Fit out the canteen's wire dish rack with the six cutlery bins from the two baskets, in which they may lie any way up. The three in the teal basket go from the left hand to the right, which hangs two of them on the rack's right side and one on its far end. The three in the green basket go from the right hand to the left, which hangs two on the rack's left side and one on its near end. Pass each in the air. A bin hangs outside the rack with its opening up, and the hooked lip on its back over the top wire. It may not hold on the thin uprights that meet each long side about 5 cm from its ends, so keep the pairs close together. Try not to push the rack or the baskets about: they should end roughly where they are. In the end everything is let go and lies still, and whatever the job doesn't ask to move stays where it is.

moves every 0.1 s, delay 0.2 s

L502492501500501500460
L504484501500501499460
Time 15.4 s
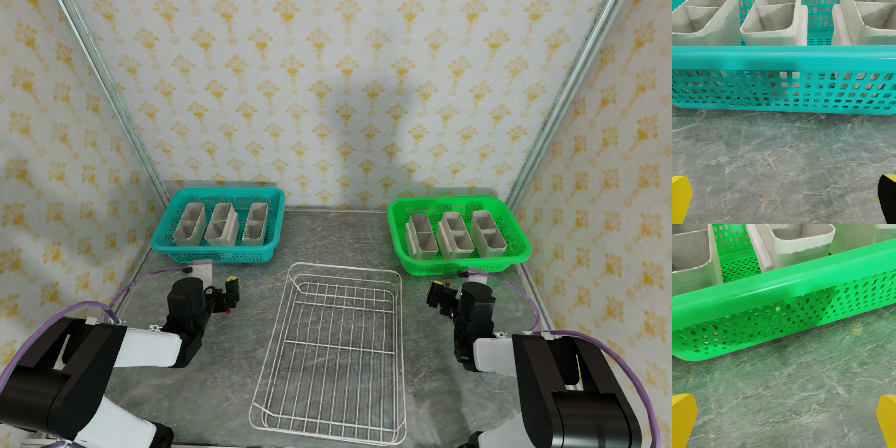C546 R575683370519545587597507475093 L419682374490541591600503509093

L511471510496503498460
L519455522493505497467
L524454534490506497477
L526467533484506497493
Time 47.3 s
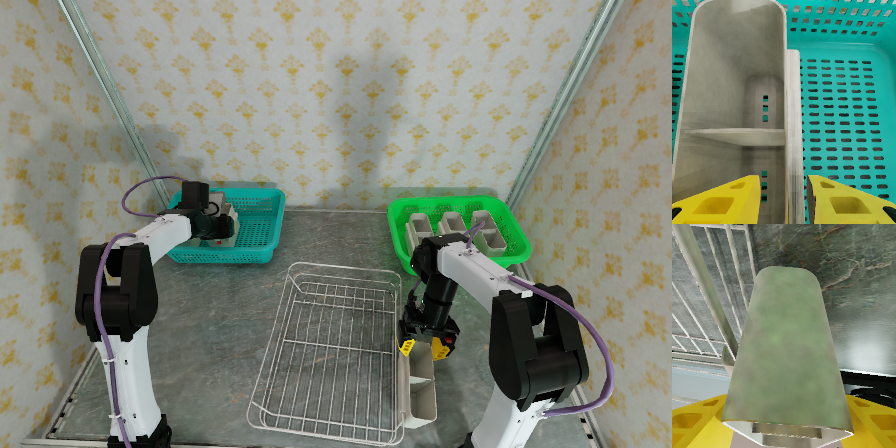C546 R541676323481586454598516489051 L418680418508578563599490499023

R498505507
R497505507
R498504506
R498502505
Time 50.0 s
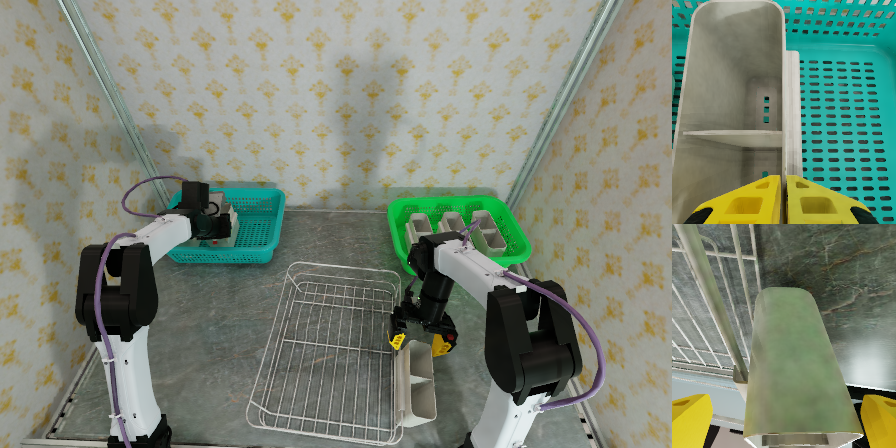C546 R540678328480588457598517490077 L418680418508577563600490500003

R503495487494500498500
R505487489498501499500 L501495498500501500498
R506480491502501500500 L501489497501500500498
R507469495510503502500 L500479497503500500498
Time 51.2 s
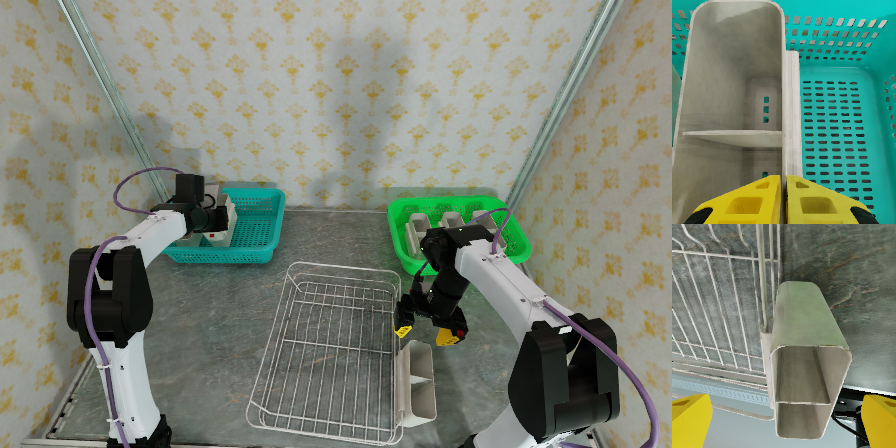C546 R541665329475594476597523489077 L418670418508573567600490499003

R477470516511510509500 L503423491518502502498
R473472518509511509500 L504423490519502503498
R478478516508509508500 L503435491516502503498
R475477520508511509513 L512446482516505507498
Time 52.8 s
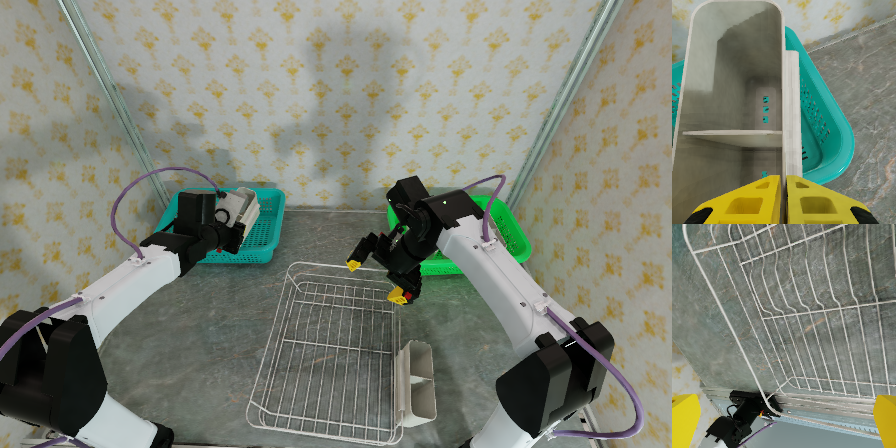C546 R515641348454588508579545457090 L440651391517560578592519466003

R472475536511515508500 L528478470515512513498
R472474537511515508500 L527479470514512512498
R471474537511515508500 L526482469513512512498
R471474537511516508500 L525484468512511512498
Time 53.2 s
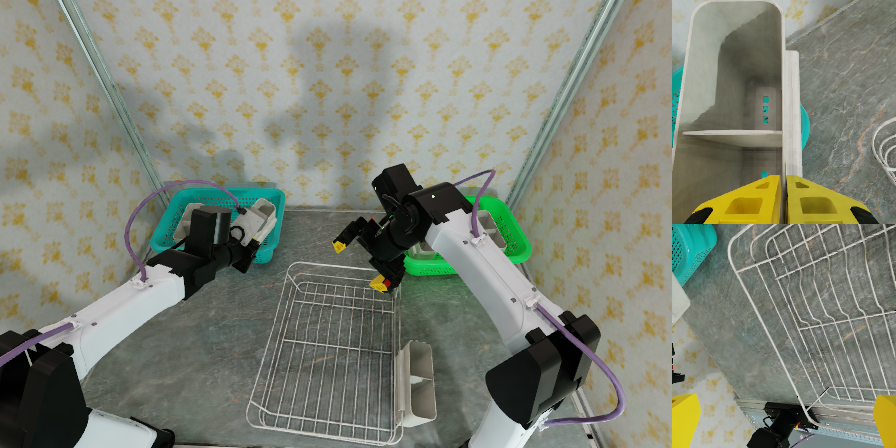C546 R507636355451585517570550449090 L450652381521559578583531453003

R471474537511516509500 L524487467511511512498
R479478530510512507500 L515485477510507509498
R481482529510511506500 L511486479510507508498
R482485528509509505500 L509487480509506508498
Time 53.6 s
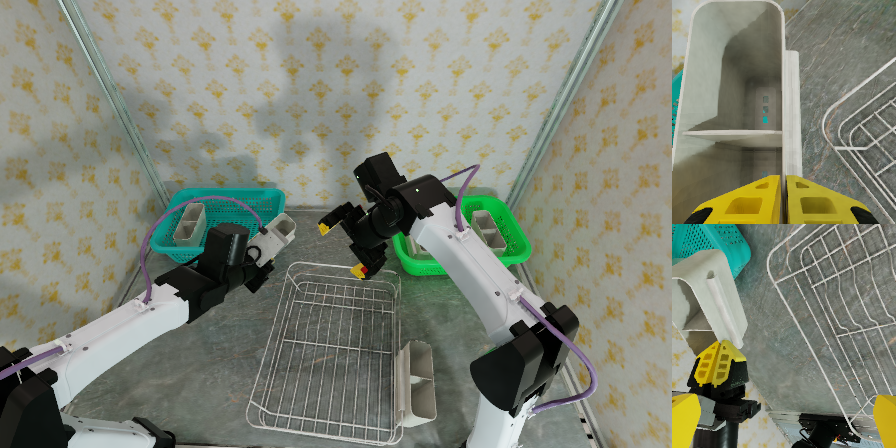C546 R499632361449582525561555443090 L459653371526559577571542443003

R481486528510509505500 L512489476508507508498
R482486527509508505500 L512488478508507507498
R487486523509506504500 L505488484508504504498
R488487521509505504500 L502488487507503503498
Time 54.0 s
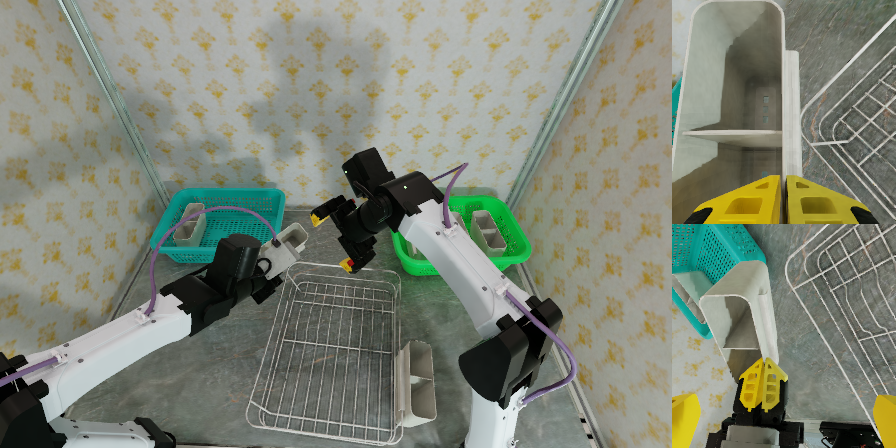C546 R494631365449581529556557439090 L464653365527559576562550439003

R490489518508503503500 L502486489507502501498
R490491516508502503500 L504485489508503500498
R489492516508502503500 L504484489508503500498
R490492515507502503500 L504484490508502500498
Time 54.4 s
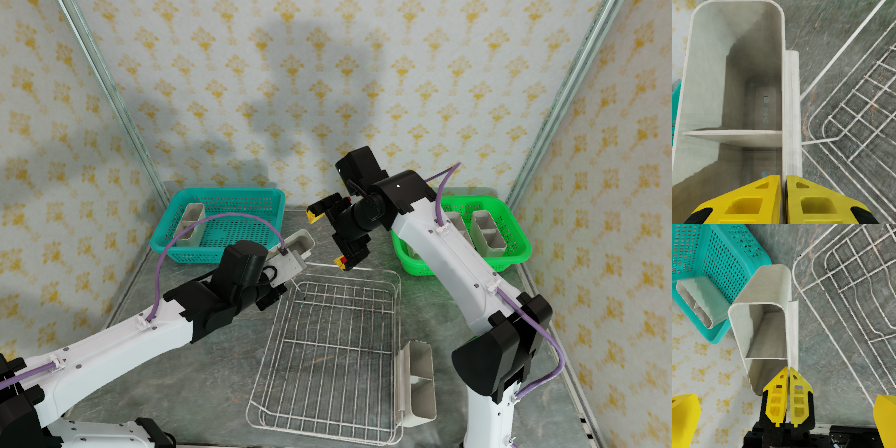C546 R492631366449581530553557438090 L467654362528559575557553437003

R490493515507502502500 L504483491508502499498
R490493516507502502500 L504483491508502499498
R492492515507502502500 L501483493508502498498
R494490513507502502500 L499483495507501498498
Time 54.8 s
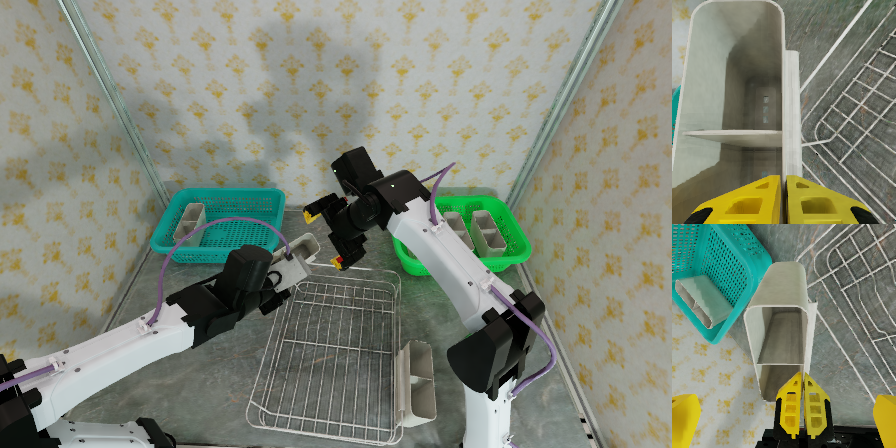C546 R490632367449581529553556437090 L469654360530559575554554436003

R496490513507502502500 L497483496507500498498
R497490512507502502500 L498483497507500497498
R497492511507501502500 L498483497507500497498
R497492511507501502500 L498483497507500497498
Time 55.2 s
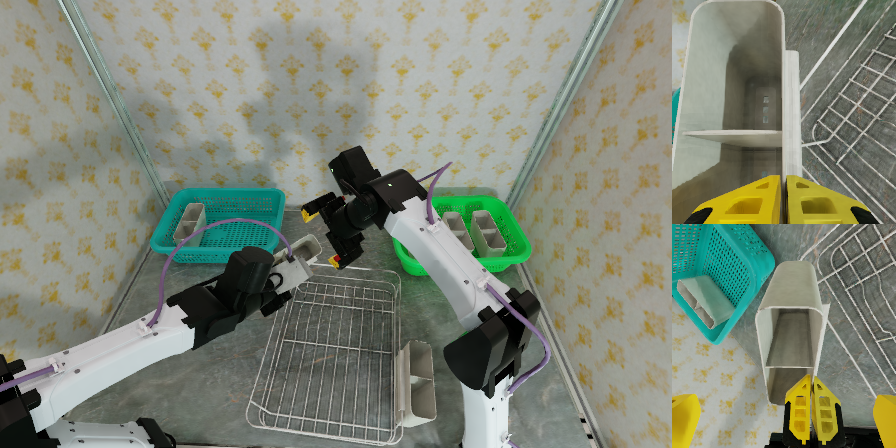C546 R489632368449580530553557437090 L470654359530559575553555435003

R497492511507501502500 L498484497507500497498
R497493509506501502500 L500487499506500498498
R498494506504500501500 L501492501504500499498
R499496503 L501497502
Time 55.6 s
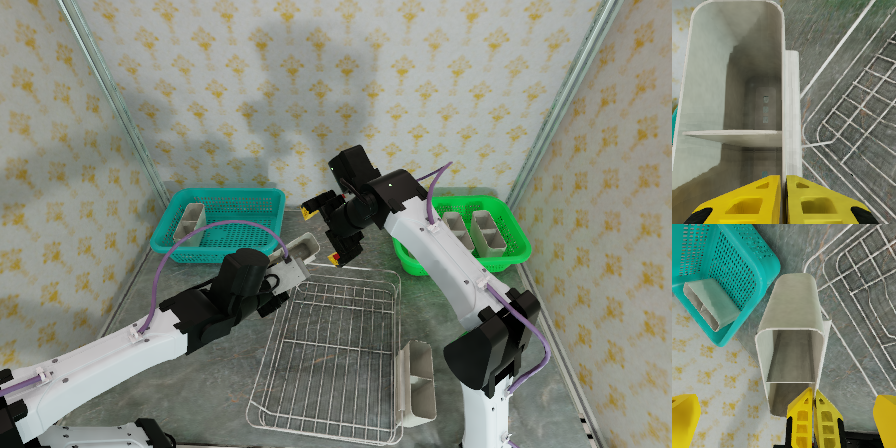C546 R489631369449579533552559438090 L469651358531556577554557437003

R499498501
R499498500
hold
hold
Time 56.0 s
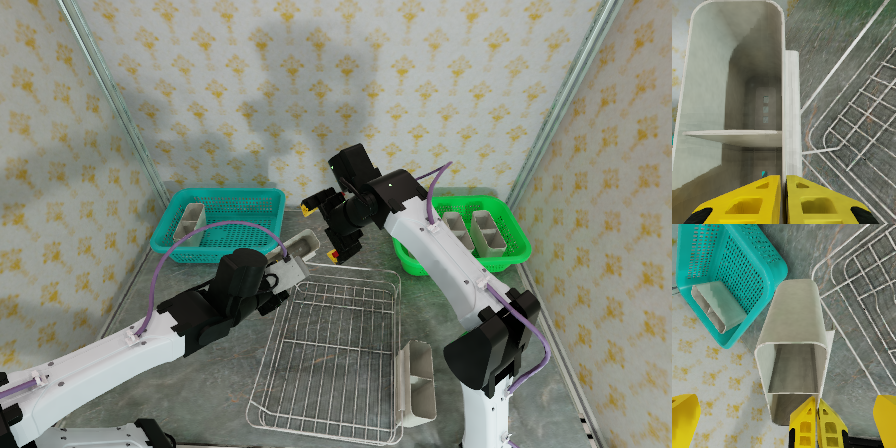C546 R489630371448578535551561439090 L469650358531553579554558439003

hold
hold
hold
hold
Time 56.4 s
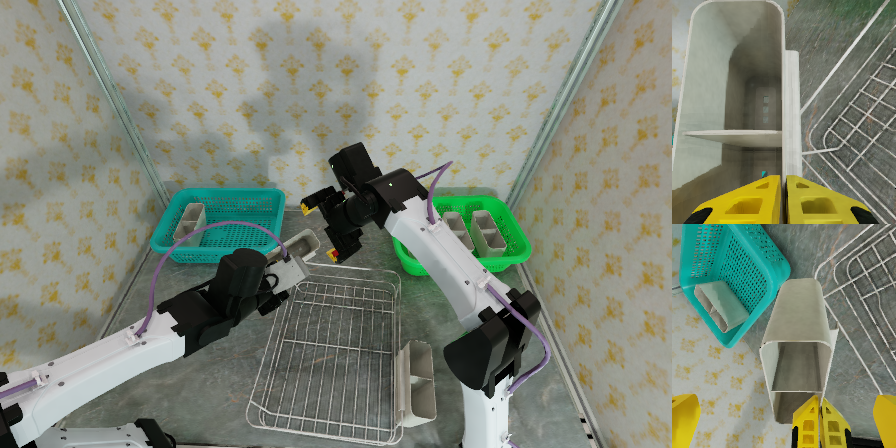C546 R489629371448578535551561440090 L469650358531553579554558439003

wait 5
R495510501498499499500
R489518503497498498500
R490517503497498498500
R489518503497499498500
R491514503498499499500
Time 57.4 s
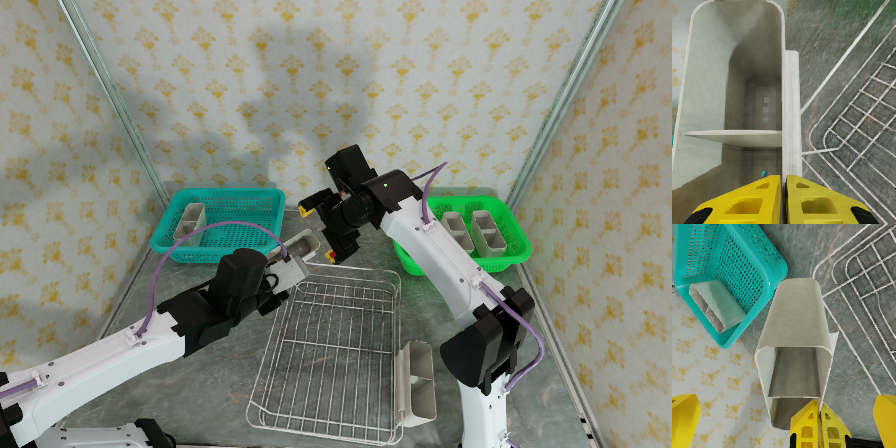C546 R487633371449579533552559439090 L469650358531553579554558439003

R491511504499499499500
R492511504
R493508504499500500500
R495507504
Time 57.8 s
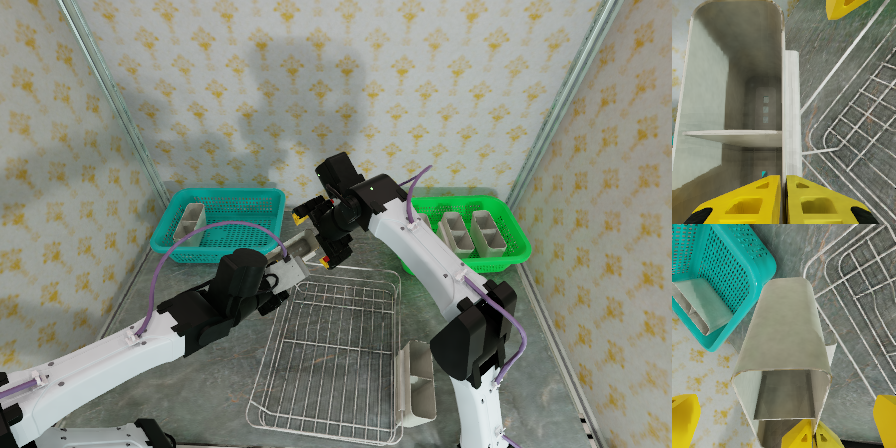C546 R484638372450581530555556438090 L469650358531553579554558439003

R495507504499500500500
R495507504
R494507504499500500500
R494506503
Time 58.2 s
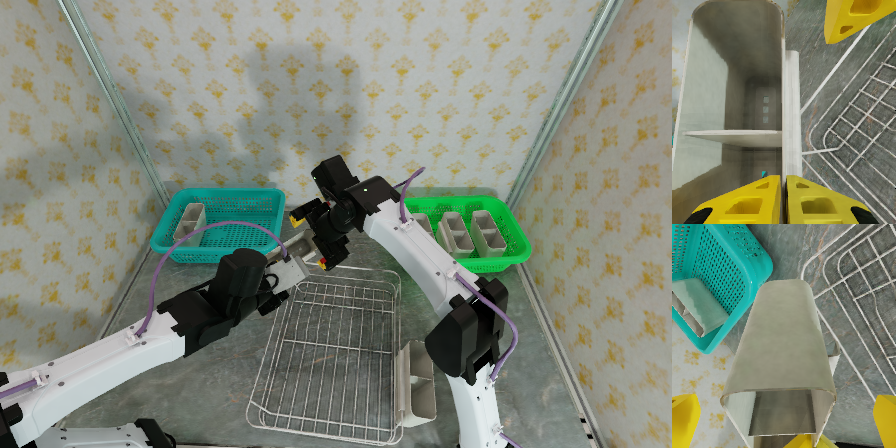C546 R482641373451582528556555438090 L469650358531553579554558439003

R496503503
R498501502
hold
hold
